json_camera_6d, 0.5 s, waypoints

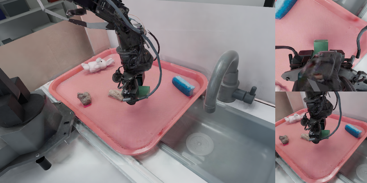R -4 -7 400, 16 75 64, -26 66 -71, 28. Camera 316, -16 -75 -64
{"arm": {"position": [-0.004, -0.007, 0.400], "rotation": [0.950, 0.052, -0.307, -0.264, 0.657, -0.706], "gripper": 0.028}}

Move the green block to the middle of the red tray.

{"arm": {"position": [-0.040, -0.049, 0.460], "rotation": [0.930, -0.329, 0.165, 0.334, 0.566, -0.754], "gripper": 0.000}}
